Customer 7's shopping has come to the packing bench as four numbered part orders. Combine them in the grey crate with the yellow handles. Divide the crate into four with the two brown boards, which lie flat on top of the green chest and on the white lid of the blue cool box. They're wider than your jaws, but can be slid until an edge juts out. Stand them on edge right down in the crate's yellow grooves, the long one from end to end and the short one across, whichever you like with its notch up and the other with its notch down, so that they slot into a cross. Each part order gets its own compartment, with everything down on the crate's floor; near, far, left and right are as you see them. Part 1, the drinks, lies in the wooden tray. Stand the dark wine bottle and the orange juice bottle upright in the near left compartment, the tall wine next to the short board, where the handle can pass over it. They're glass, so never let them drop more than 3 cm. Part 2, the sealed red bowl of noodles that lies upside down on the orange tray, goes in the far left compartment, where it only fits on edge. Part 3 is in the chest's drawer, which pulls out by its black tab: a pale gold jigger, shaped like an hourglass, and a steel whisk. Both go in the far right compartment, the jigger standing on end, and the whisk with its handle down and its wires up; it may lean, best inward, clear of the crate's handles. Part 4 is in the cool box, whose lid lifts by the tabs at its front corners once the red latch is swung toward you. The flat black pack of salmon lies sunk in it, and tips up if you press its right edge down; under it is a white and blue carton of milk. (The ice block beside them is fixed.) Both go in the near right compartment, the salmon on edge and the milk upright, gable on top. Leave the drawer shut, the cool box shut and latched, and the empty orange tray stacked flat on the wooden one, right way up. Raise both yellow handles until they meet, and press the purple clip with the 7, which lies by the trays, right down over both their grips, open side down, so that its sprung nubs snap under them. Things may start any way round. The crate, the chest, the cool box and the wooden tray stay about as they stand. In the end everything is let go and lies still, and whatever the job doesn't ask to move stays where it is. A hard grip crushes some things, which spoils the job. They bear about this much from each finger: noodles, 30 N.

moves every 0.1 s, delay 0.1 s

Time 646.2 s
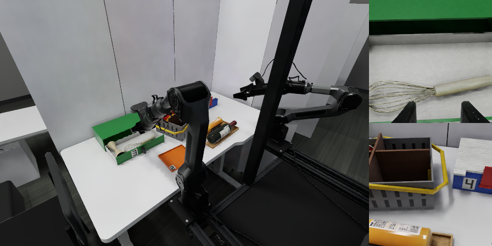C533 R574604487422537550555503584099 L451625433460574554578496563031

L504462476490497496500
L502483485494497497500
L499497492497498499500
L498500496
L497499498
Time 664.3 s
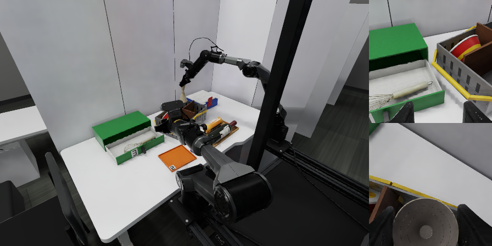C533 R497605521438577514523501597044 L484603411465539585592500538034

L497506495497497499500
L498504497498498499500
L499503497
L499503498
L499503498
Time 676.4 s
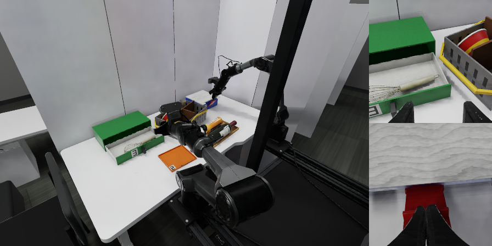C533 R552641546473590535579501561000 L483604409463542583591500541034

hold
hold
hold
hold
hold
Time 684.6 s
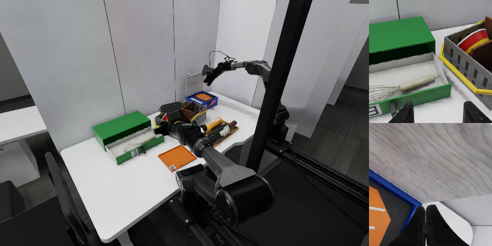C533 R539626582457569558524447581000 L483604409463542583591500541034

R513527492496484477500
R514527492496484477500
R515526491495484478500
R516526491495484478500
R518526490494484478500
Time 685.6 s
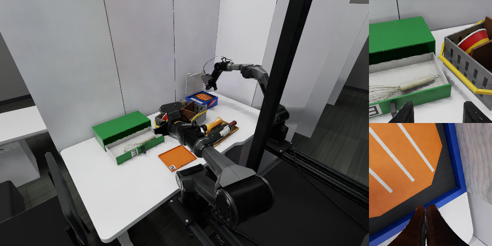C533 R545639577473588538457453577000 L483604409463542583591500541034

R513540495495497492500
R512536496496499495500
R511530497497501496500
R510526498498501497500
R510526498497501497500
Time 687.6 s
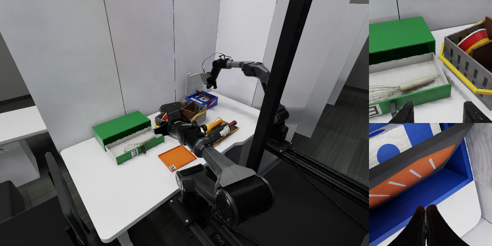C533 R544631569482588543472454584000 L483604409463542583591500541034

R506489475501526502500
R507490476502526503500
R507490477504526504500
R507490478505526504500
R507489479507526505500
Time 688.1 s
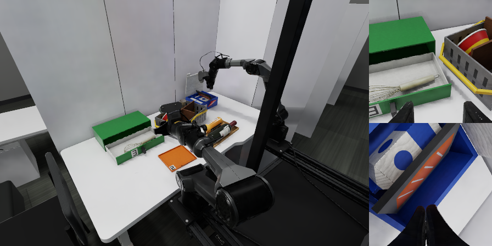C533 R543626560492586551503449586000 L483604409463542583591500541034

R508489480508525506500
R508489481509524508500
R508488483509523508500
R507492483510523509500
R506496483511523509500
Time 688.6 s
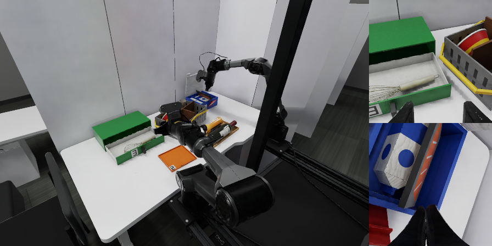C533 R542622552500579561533442574000 L483604409463542583591500541034

R506503485510519506500
R506507489508515504500
R507507493506511502500
R508508496505509500500
R509509497504508499500
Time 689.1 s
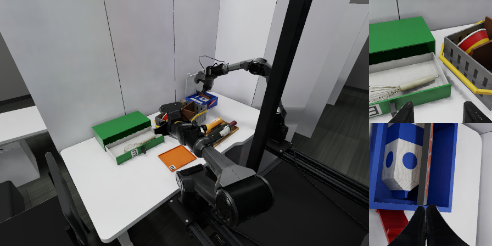C533 R540624546503572569552440560000 L483604409463542583591500541034

R509510496503507499500
R509510496503507498500
R508510496503507498500
R508508498502506498500
R509505499502505497500
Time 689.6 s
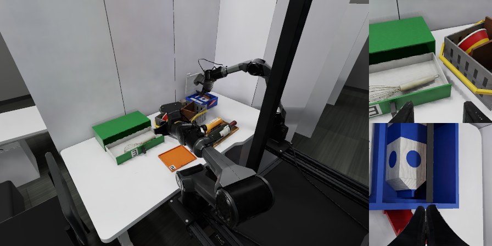C533 R540627544506570571557439555000 L483604409463542583591500541034

R510503500501504497500
R510502501501503496500
R510503501501503496500
R510503501501503496500
R509502501501503497500
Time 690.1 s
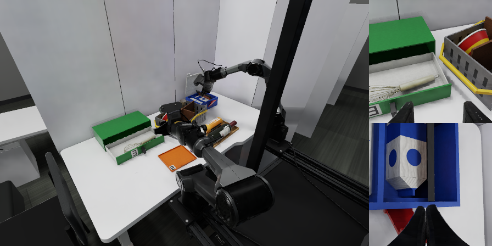C533 R541627544508569572558438553000 L483604409463542583591500541034

R506501500
R503500500
hold
hold
hold
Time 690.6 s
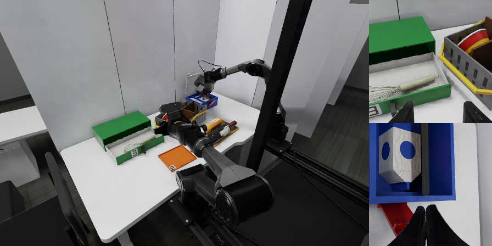C533 R542628544510568572558437552000 L483604409463542583591500541034

R502510511501498502530
R504520522503496504530
R503520523503496505521
R501522526503495505500
R500521525502495505500
R499520523502496505500
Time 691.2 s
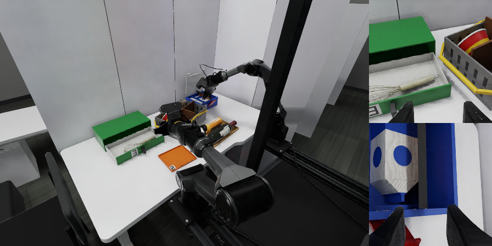C533 R545635551506566575558437551030 L483604409463542583591500541034

R499518521501497504500
R498514517501498503500
R498511514
R498507511
R496504510500498503500
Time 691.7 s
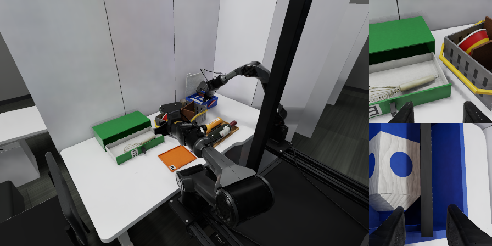C533 R545642558503565576558437552030 L483604409463542583591500541034

R496503510500499503500
R496503511500499503500
R496503511
R496503510
R496501508
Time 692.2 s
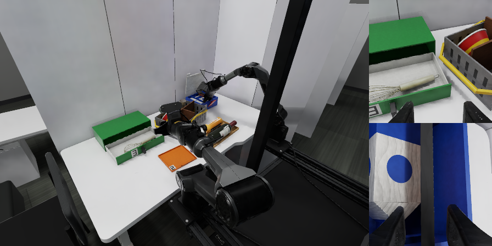C533 R546645561502566575558438553030 L483604409463542583591500541034

R496499506
R496498505
R496497504
R496497504
R497498503
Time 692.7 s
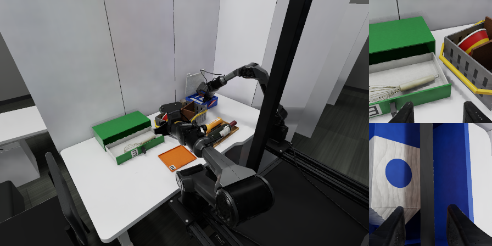C533 R545645562502566575558438553030 L483604409463542583591500541034

R498499502
hold
hold
hold
hold
R500500500500500500471 L501490511500499492500
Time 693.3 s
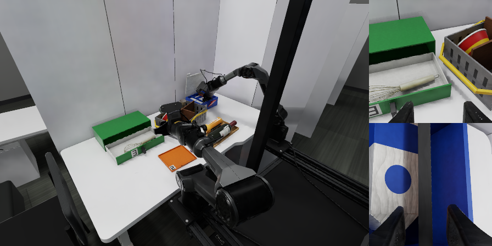C533 R544645563500566576559439553030 L483604409463542583591500541034

R500500500500500500471 L502479521501498484500
R500500500500500500484 L501479520501498486500
R498489496500500500493 L502477524501498482500
R495477493500499500493 L503476529500497479500
R494465490500499500493 L504476534500497477500
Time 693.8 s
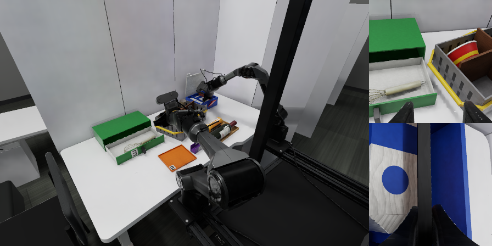C533 R545644563501566575559439553008 L484597416468546583589485543034

R493453488 L504478534500497478500
R494452489 L504485529499498481500
R494455481499496501493 L506487529499498482500
R493460473497491503493 L507488530499498481500
R493464468496488503493 L507488531499498482500
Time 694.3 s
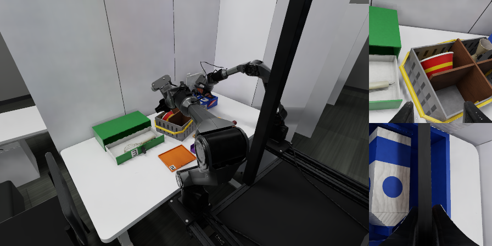C533 R541631558497567575557440556008 L485588428478553582580463546034

R493469462496485504493 L507488533498498481500
R493474459496483505493 L509489536498498480500
R492477463497484506493 L509491532498498482500
R491477462498483507493 L510493534497498481500
R492477459498482508493 L511493536497498481500
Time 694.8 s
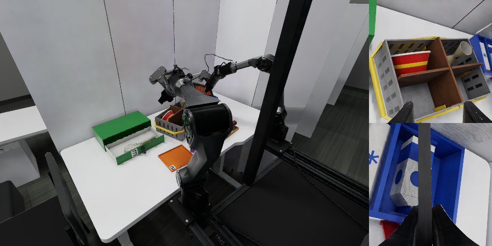C533 R540621545481570568548446569008 L487585442489560580568446550034

R493479462499484507493 L511494533497499482500
R493478461500483508493 L513496533496499482500
R495477459500482509493 L514497535496499481500
R496479462501484509493 L514498533496499483500
R496478461502484510493 L515500534496499482500
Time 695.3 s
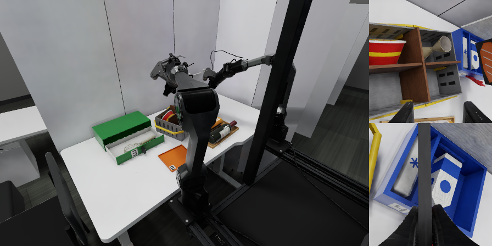C533 R539614530461570560536452580008 L491582456501564577552434554034

R497477459503483511493 L517501536495500481500
R498479462503485511493 L517501532495500483500
R498479461504484512493 L519504533495500482500
R498479458504483513493 L521505535494500481500
R497481464504485511493 L519505530495500484500
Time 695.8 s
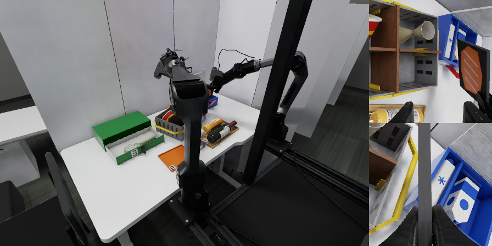C533 R540609515442562552525453585008 L496583469515566573534427559034

R494483465505485512493 L521507529494501483500
R492486465506485512493 L523508531493501482500
R492488471506487511493 L520507527494501484500
R487487472508486513493 L514505515496501490500
R483487474510486515493 L508502505498501495500
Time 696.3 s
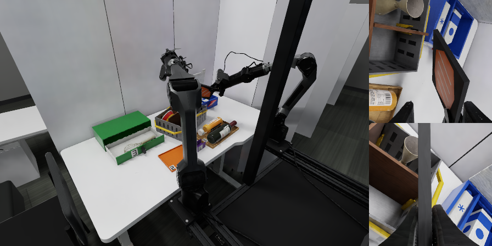C533 R538606502425551541513450586008 L503587482529568568517427566034

R484487478509488514493 L505499502
R484490487511492512493 L504498501
R484494494511495511493 L504499501
R484498497512497509493 L503500501
R487499499510498508493 L503500501
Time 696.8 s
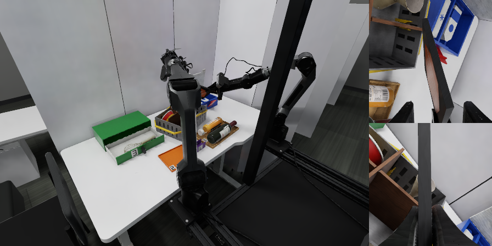C533 R532605497414537536509441580008 L504587482530567568516427566034

R491498502509500507493
R495499504509502506493
R496499505510503505493
R498500507510504504493
R498499508511504504493
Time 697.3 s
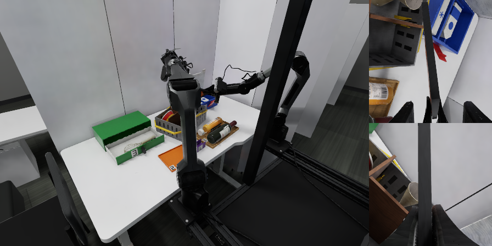C533 R529607498413527540512432572008 L504587483531567567516427566034

R499498505507503504493
R499496502504502503493
R500495500502501503493
R500495500
R500495500
